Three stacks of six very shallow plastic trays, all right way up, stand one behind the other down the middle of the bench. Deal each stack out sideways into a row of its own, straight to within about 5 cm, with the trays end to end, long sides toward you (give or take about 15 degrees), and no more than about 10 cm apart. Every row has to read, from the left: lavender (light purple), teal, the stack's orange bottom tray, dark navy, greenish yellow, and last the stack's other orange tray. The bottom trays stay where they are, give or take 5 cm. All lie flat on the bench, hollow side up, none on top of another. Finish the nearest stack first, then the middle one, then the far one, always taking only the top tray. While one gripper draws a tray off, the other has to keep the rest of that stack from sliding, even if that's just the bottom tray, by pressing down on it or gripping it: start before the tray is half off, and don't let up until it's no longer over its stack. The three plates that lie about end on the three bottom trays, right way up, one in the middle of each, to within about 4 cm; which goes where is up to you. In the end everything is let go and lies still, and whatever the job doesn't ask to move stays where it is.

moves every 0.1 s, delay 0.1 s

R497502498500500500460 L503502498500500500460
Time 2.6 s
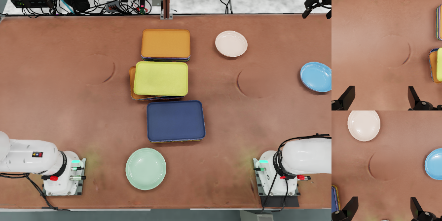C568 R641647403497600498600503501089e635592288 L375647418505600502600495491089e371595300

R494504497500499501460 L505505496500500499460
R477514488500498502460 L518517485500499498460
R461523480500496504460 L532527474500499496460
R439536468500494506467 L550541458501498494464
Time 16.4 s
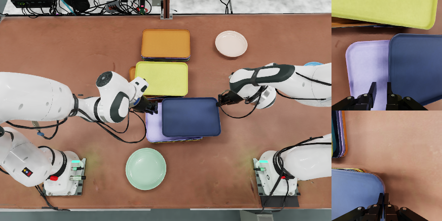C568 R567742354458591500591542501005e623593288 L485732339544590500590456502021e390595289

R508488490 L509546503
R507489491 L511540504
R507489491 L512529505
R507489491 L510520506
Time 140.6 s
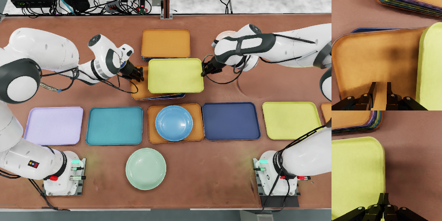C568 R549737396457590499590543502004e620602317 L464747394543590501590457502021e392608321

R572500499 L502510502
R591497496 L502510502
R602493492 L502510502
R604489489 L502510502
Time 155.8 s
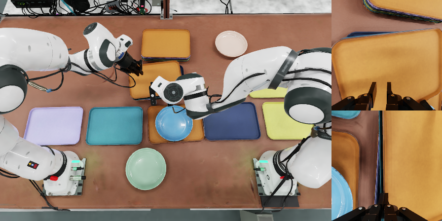C568 R501742370493591542488458590003e594611313 L465731395543590500590457501021e389602313

R540493499502506499497
R554494499502509500497
R560493499502510501497 L500503500
R560491499502510501497 L500506500
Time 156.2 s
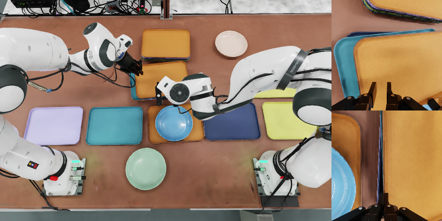C568 R514743369498591541492459591003e598607310 L465731395543590500590457501021e389602313

R545489500503507502497 L500517500
R529489501503505502497 L501528501
R513490502504503502497 L502538502
R503491503504502502497 L503547503
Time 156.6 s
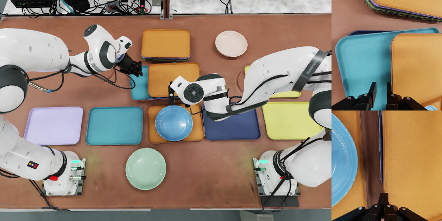C568 R526742368500591541497459591003e604602306 L464734394543590501590457501021e389603314

R498493505504501502497 L504545505
R496493506503501502497 L505540506
R496493506503501502497 L506528507
R496493506503501502497 L507518509
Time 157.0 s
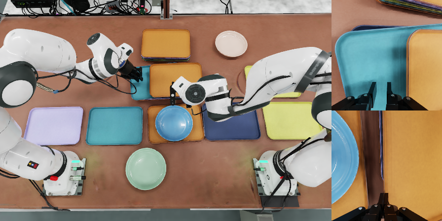C568 R527742367500591541497459591003e605602305 L463745392541591501591458501021e392606318

R496493506503501502497 L508511510
R497494505503501501497 L508509510
R497496503 L508509510
R497498501 L507511509
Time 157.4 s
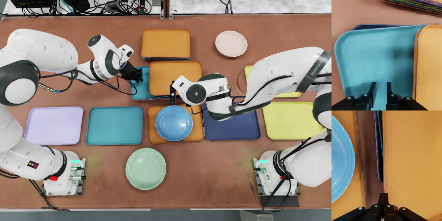C568 R527740369499590543499457590003e605601305 L463746392542591501591458501021e392607320

R498500500 L507512509
L507513509
L507513509
L508513509
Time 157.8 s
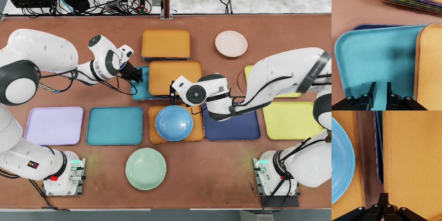C568 R526740368499590544499456590003e605601305 L463747392542591501591458501021e392607320

L508512509
L508512509
L508512509
L508513509
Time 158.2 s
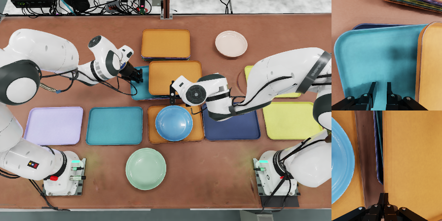C568 R526740369499590544499456590003e605601305 L463748392542591501591458501021e392607321

L507513509
L507513509
L507513509
L508512510
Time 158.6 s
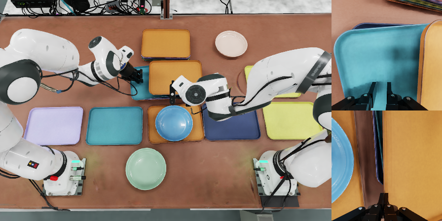C568 R526739369500590544499456590003e605601305 L463748392542591501591458501021e392608321

L508511510
R499502500 L508511509
R499502500 L508510509
R499502500 L508510509
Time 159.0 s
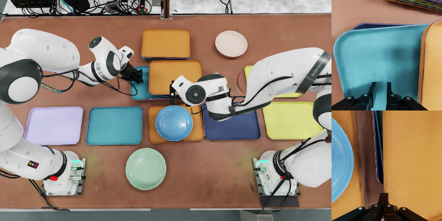C568 R526739369500590544499456590003e605601305 L463749393542591501591458501021e392608322

R499502500 L507509508
R499502500 L504509505
R499502500 L501509502
L500509499
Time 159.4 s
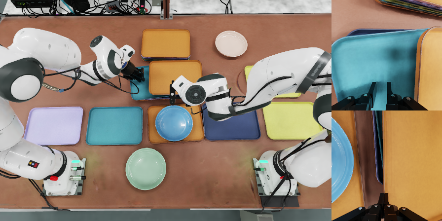C568 R526739369500590544499456590003e605601305 L465749395543590501590457501021e393609323

L499509498
L499509498
L499509498
L499509498
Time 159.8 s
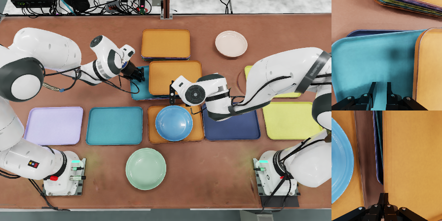C568 R526740369500590544499456590003e604602305 L465749395544590501590456501021e393610323

L499509498
L499509498
R503499503 L499509498
R506499506 L499509498
R522497524 L499509498
R537496541 L499509498
R558494562 L499509498
R571493574 L498509498
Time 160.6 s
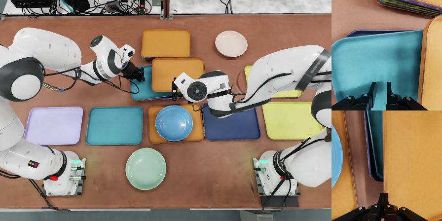C568 R533740378502589545500455589003e607602307 L465749395544590501590456501021e393610323

R580492575499497502497 L498509498
R584491570498497502497 L498509498
R583492560498497502497 L498509498
R580492553499497502497 L498509498
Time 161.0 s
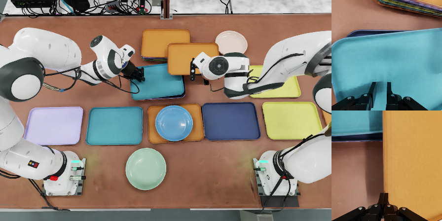C568 R558738404502589545499455589003e614602313 L465749395544590501590456501021e393610323

R577493546498498503497 L498509498
R576495543498498503497 L498509498
R575496539498498503497 L498509498
R575497537499498504497 L498509498
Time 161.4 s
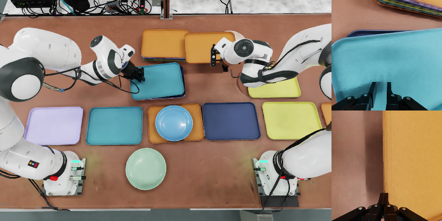C568 R580736418503590544498456590003e621602316 L465749395544590501590456501021e393610323

R575497533499499504497 L498509498
R575497531500499504497 L498509498
R575497527501499504497 L498508498
R573497524501498504497 L498506498
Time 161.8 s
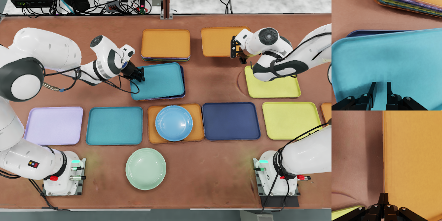C568 R605736428503590542499458591003e630603319 L465749395544590501590456501021e393610323

R573497520501498504497 L499494498
R574496517502498503497 L499483498
R575496512503499503497 L499471498
R576496509503499503497 L498460497
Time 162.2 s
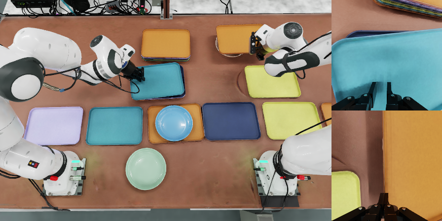C568 R632736433502591541498459591003e641604320 L466748396544590502590456501021e393609323

R576497503503499503497 L494462494499499501500
R577497499503499503497 L489467491
R578497493503499503497 L471480484499496503500
R578498488503500503497 L455491477498494503500
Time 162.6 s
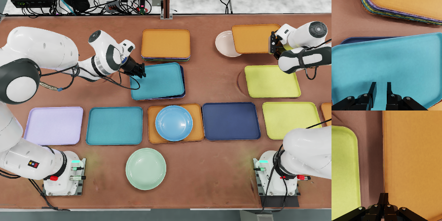C568 R653736433501591541498459591003e652604318 L467742398546589503589454501021e391607321

R578498481503500503497 L440498471498491503500
R578500475503500502497e549506471 L433499470499489502500
R578501468503499502497e548506465 L445497473500492502500
R578502461 L461493476500494502500
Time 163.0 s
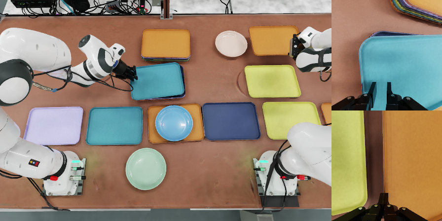C568 R681736426500591542499458591003e667606311 L451746393544590505589456511021e388605318

R578503455 L481494483501497501500
R576503451 L495496488
R574503446 L502501490
R573503442 L504506492
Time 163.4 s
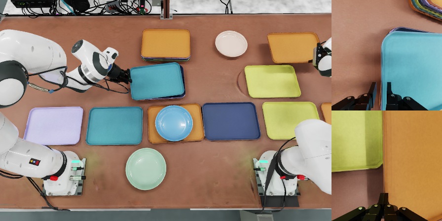C568 R708737412501591542498458591003e679609298 L448747391544590506589456513021e387604316

R572508437 L503508494
R572513433502499502497 L501509496
R570525431503499502497 L500505497
R570533431503499502497
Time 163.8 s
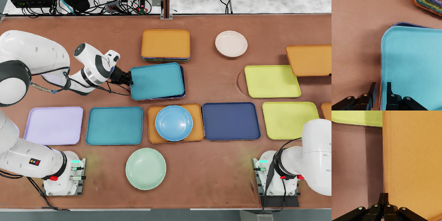C568 R732741390501591541499459591003e688613283 L449750389543590506589456513021e388604318

R560536441504499502497 L501496500
R551536451504498502497 L501494501
R532526472504498501497 L501494501
R517517489504498501497 L500495500
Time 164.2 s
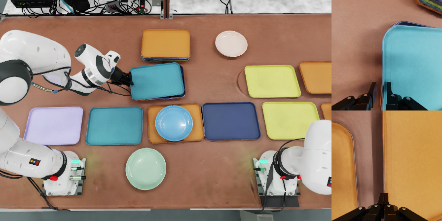C568 R748751373500591541500459591003e695619272 L449751389543590506589456513021e388605318

R506509500503498500497 L500496499
R501505504 L500496498
R500504502 L500496498
R501505501 L500496498
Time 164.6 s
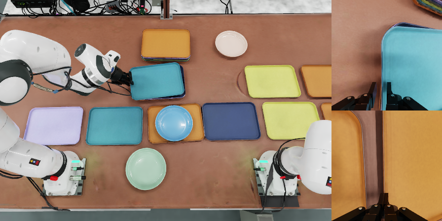C568 R751755371498590543500457590003e698624268 L449750390543590506589456513021e388605318

R501504501 L499496498
R502503502 L499496498
R502502503 L498497498
R502501502 L498499497
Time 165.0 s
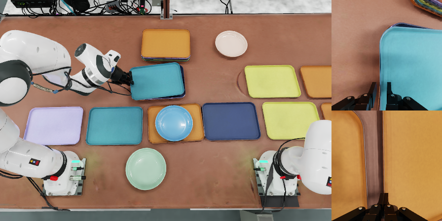C568 R750756371498591542500458591003e699625269 L450749390544590507589456513021e388605318

R502501502 L497500497
R501501502 L497501497
R501501502 L498501497
R501501502 L498500499
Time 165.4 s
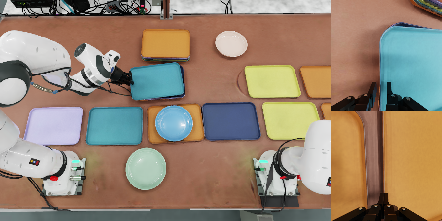C568 R751756371499591542499458591003e699625269 L449749389543590507589456513021e388604317

L499500500
hold
hold
hold
